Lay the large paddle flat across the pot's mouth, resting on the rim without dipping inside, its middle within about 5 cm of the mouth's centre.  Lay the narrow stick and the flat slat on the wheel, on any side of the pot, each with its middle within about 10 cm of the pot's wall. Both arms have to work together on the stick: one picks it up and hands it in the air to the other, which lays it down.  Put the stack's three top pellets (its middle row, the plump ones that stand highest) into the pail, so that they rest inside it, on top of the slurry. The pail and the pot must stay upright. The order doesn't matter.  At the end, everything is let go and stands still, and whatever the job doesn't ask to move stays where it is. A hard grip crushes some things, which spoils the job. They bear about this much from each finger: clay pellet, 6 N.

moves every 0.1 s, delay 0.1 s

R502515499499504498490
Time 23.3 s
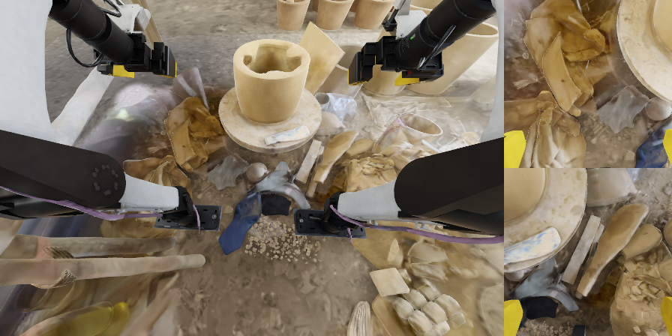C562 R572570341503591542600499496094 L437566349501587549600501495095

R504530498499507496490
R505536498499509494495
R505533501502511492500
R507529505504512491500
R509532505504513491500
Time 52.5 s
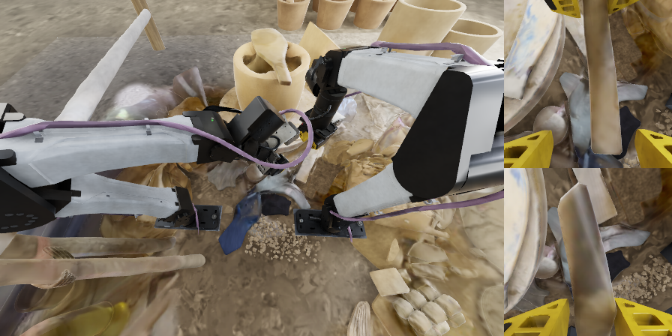C562 R544617331496600495562498422029 L517609315553578533553500415056

R500498499
hold
hold
hold
hold
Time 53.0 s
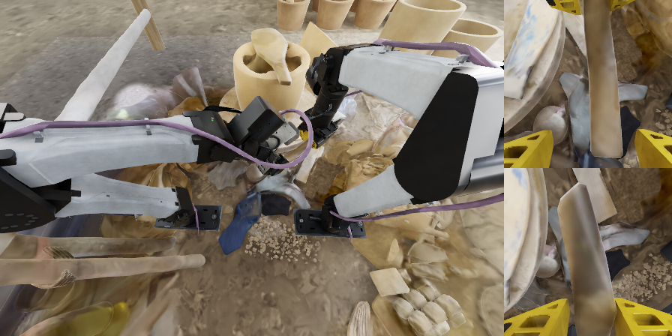C562 R544616331496600495562498421029 L517609315553578533553500415056

L508508501
L515514502
L519516503500499499500
L518512505501497498500
L516505507501496496500
L513500507502496496500
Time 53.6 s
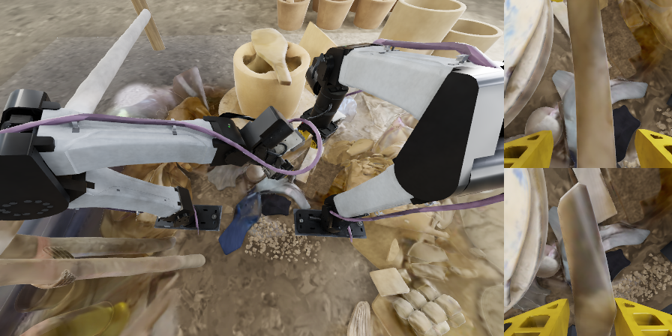C562 R544616331496600495562498421029 L522616314552580531551500414056

L510500508502496496500
L508500508502497497500
L507502508501497498500
L506504508501497498500
L506504508501497498500
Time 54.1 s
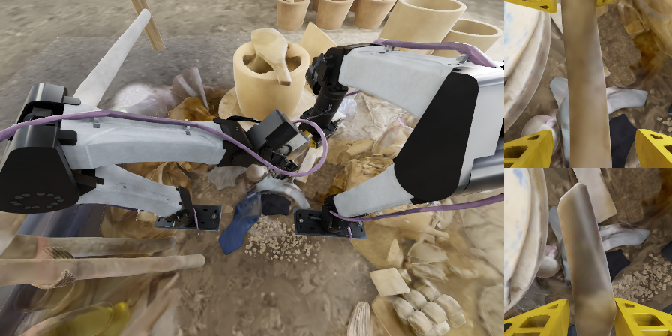C562 R544616331496600495562498421029 L525618315553579532552500414056

L506502507501497498500
L504500507501497498500
L502498506501497498500
L501497506501497498494
L501497505501497499494
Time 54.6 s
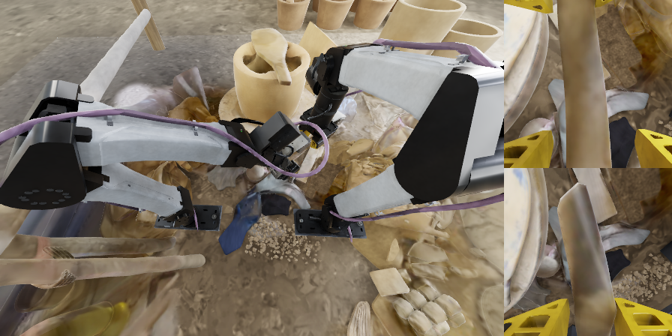C562 R544616331496600495562498421029 L526619316553578532552500414055

L500498505501497499488
L500498504501497499488
L500498503500498499488
L500499502500499500488
L501499501500500500488
